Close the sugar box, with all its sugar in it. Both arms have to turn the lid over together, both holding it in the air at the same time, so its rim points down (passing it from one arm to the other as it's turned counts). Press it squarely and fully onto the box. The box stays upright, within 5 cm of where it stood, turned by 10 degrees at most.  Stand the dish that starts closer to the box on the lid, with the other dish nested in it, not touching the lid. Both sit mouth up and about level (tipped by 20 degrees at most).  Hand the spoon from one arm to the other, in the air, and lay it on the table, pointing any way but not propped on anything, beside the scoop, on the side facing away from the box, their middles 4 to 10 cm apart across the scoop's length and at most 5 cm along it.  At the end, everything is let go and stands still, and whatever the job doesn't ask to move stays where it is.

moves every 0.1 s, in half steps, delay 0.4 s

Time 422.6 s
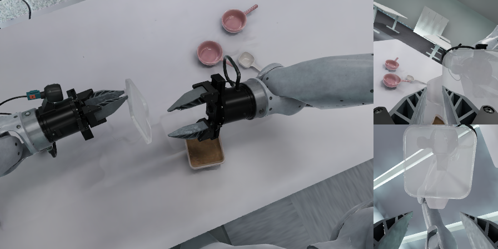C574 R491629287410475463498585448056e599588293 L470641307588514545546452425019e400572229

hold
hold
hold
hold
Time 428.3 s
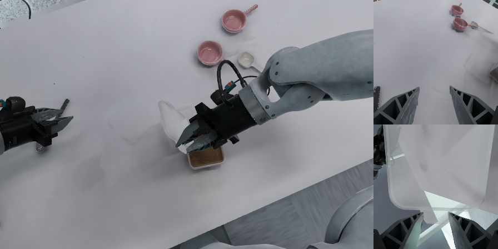C574 R497654280424552461561578485028e597563292 L426673306551570549583475450037e404563232

R514526491512496479490e492492502 L461538506491494518500
R517534490514496473490e487492506 L452546505489490523500
R511522490511496481490 L460538504492492520500
R516528488514494478490 L463536502493494519500
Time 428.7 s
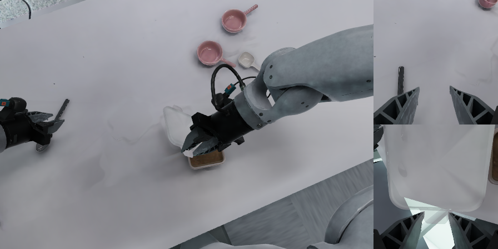C574 R500660279434566465572569494028e593559293 L417682306537580547588485456037e406564236

R520540491519494471490 L453542505491492522500
R521544483518492467490e463506524 L474528501493494512500
R523544483517492465490e466522525 L494508501
R518542482517494470490
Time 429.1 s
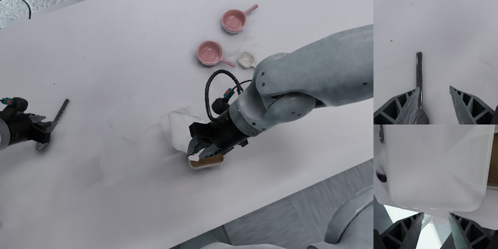C574 R504667279448580472583555502028e589557295 L408690307522587543592496461037e408567240

R519542480517494470490
R514528482508494480490e473530522
R512522483507494483490e488540517
R510526489509500482490
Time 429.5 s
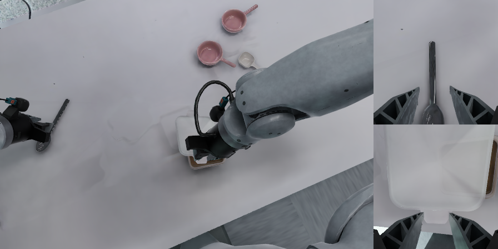C574 R509676278470594484594532511028e582558299 L405693307516590541593500463037e409569243

R508524485507496483490
R510520489507496486490e485536514
R507516492506496488490e503544510
R504514489501500493490 Le509498509
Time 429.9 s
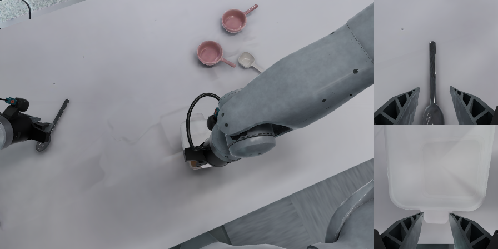C574 R512682277485598492597516515028e574563303 L405693307516590541593500464037e409569243

R504512494502500495490 Le509498509
R505512496504498494490
R505510496505498491490e504540505
R504510494505498491490e513550505
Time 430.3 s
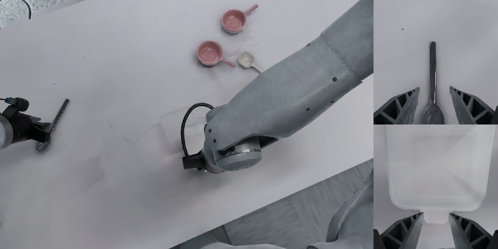C574 R514685276494600496598507518028e570569306 L405693308516590541594500465037e409568243

R501510488
R501506493
hold
hold
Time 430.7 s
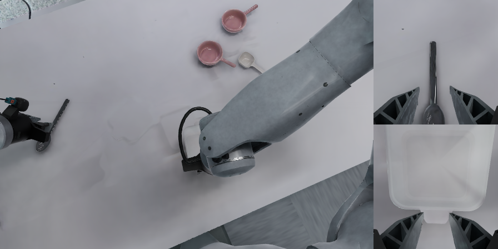C574 R515687276499600500598500520028e569573307 L405693307516590541593500464037e410568244

hold
hold
R499510498500498500490
R500516496
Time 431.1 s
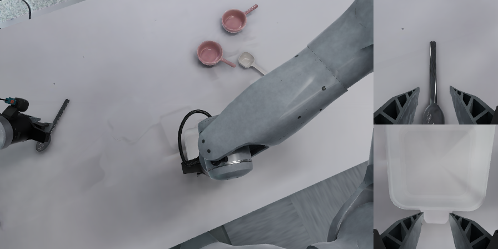C574 R515687275500600500598500519028e570577307 L405693307516590541593500464037e410568244

R502514495e509532500
R502512495e517536499
R502512495
R500512496499498498490
R499508498
R501508497e513524496
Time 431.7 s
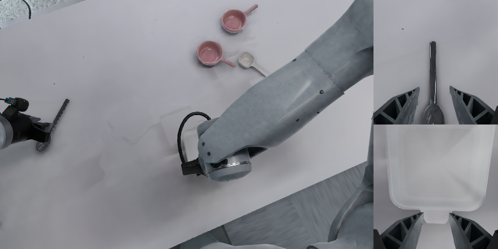C574 R515690275500600500598500521028e570580307 L405693307516590541593500464037e410568244

R501510497e518528496
R502508495498502501521
R501502497498502501521
R501500497500500500516
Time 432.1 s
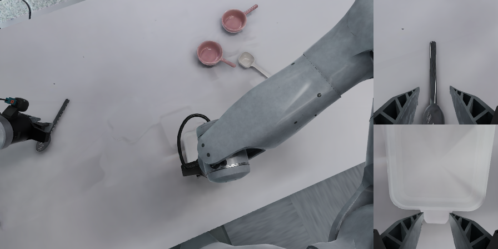C574 R514692275500600501597500522028e571583307 L405693307516590541593500464037e410568244

hold
hold
hold
hold
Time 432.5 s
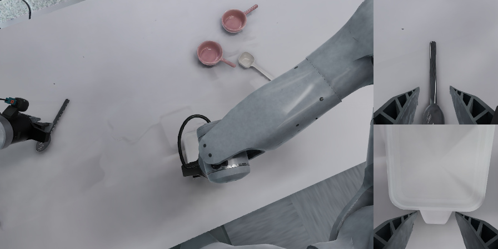C574 R515693275500600500598500521047e573585306 L405693307516590541593500464037e410568244

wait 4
R498476514
R495452527
R485462552501502502460
R484486559501502502460e527502492
R490496549503504501468e523514493
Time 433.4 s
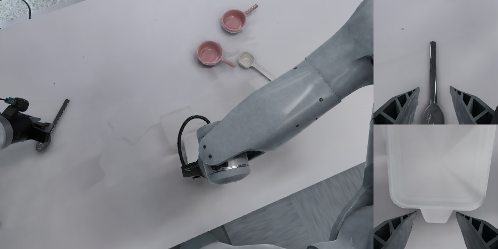C574 R515691274501600499598499522047e574585306 L405693307516590541593500464037e410568244

R496504533501504502487
R494508529
R494508529
R494506520
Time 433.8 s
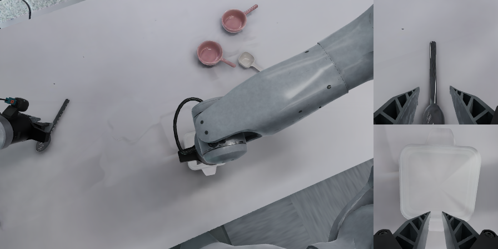C574 R513686283501600500598500522000e577582305 L405693307516590541593500464037e410568244

R494508512e507520497
R496510506e507524497
R501514502
R502512504
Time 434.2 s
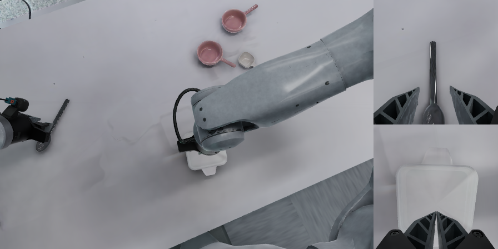C574 R512688288500600500598500521000e578584305 L405693307516590541593500464037e410568244

R499510503
R499512503
R500512504
R499506503e505514497
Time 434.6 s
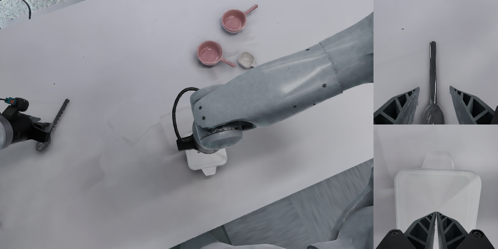C574 R512690289500600500598500521000e579586305 L405693307516590541593500464037e410568244

R499506503e505514497
R503506501
R503506501
R503506501
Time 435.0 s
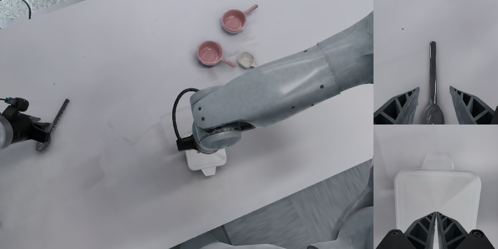C574 R512691289500600500598500522000e578587305 L405693307516590541593500464038e410568244

R503506501
R503506501
R503506501
R504480509499498498532
R506456517499496498532
R507462548501488502522
R513482569502482504500
R516494576503484501500
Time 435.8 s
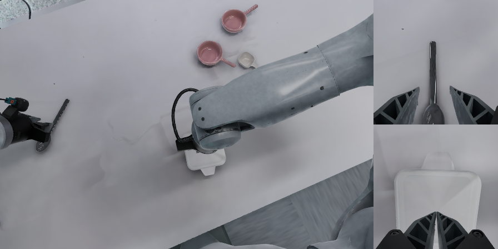C574 R512690289501600499597499523010e580587304 L405693307516590541593500464038e410568244

R517498574503482501500
R516502576503480501500e516498492
R519502577502482499500
R512502552501490502500
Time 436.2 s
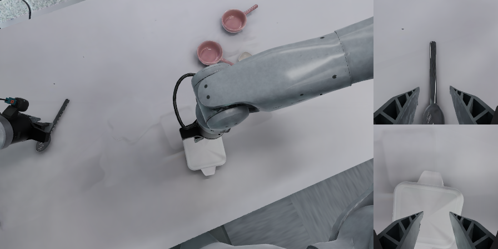C574 R514686299501600499594500535031e583584303 L405693307516590541593500464038e410568244

R512502552501488502500
R518502565500482500500
R519502577502482499500
R512500552503488501500
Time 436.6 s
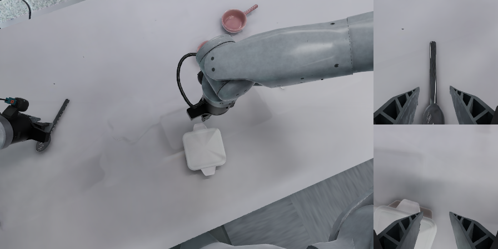C574 R517686312500600500588500548031e585583302 L405693307516590541593500464038e410568244

R509500551501488502500
R514502562498480501500
R518504575502480499500
R511502546500488500500e478484510
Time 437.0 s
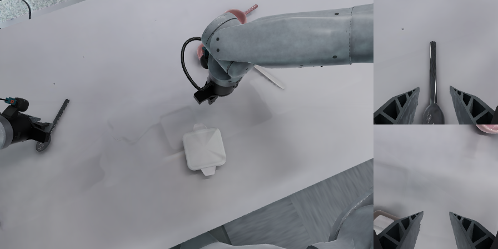C574 R521687324500600500581499559031e585583302 L405693307516590541593500464038e410568244

R511502546500488500500e472478511
R514498566502480499500
R514500566502484499500
R512502548500488500500
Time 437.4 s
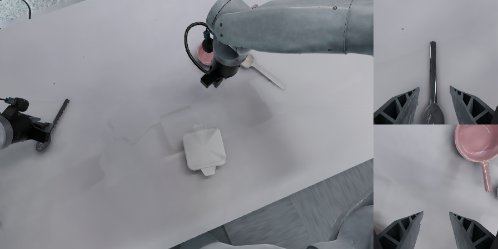C574 R523688334500600499573501569031e583584303 L405693307516590541593500464038e410568244

R509502538500490500500e465478510
R509502533500492500500e460470510
R507494534504490498500
R504494527504494498500
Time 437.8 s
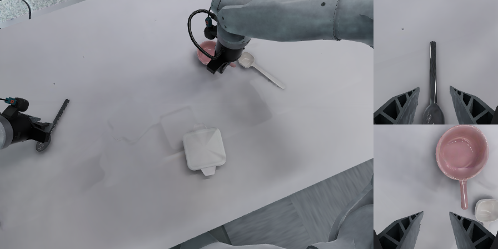C574 R526688346500600500562500578031e577581305 L405693307516590541593500464038e410568244

R502498519500496500500
R501500517500496500500e469480506
R504500513e467478505
R504494518501496497500
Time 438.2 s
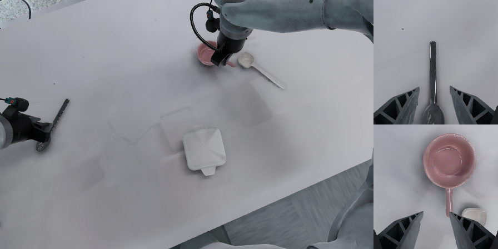C574 R528689351500600500558500582031e572578307 L405693307516590541593500464038e410568244

R501494515502496499500
R502498514503496501500
R502500508
R503498505e483488501
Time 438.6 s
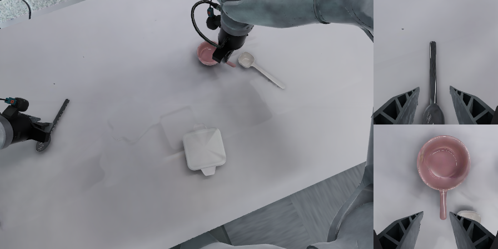C574 R528689354500600499556501583031e568576307 L405693307516590541593500464038e410568244

Re483488501
R500494504
R497496504
hold
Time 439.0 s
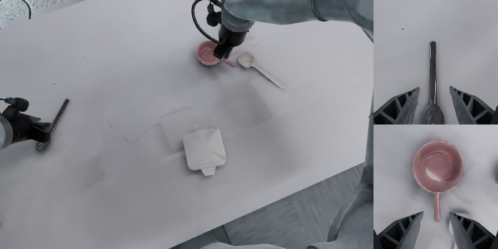C574 R529690355499600500555501584031e566576308 L405693307516590541593500464038e410568244

hold
hold
hold
hold
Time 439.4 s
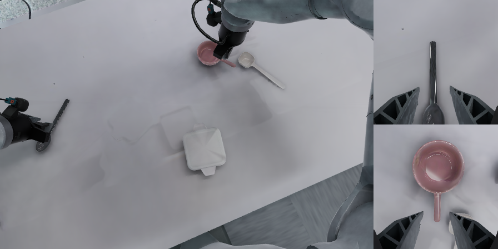C574 R528689356500600500554500584031e565575308 L405693307516590541593500464038e410568244

R498526501
R500554500
R503558492
R501546493
R499528498
R499518498e481508502
R497508499500500500469e485500501
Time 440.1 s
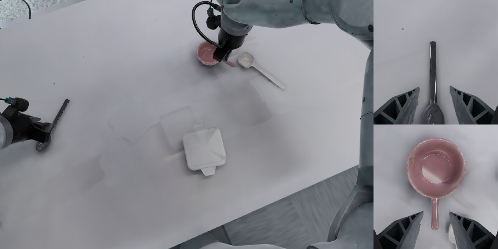C574 R529696356500600500554500584031e563579308 L405693307516590541593500464038e410568244

R500502500499500498469
R501498502499500498483
R503500501500500500489
R500502500500500500489
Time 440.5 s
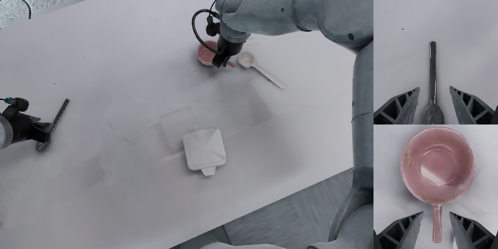C574 R529701355500600500555500584017e560582309 L405693307516590541593500464038e410568244

R502500499500500500489
R502484499
R500468500
R501450506
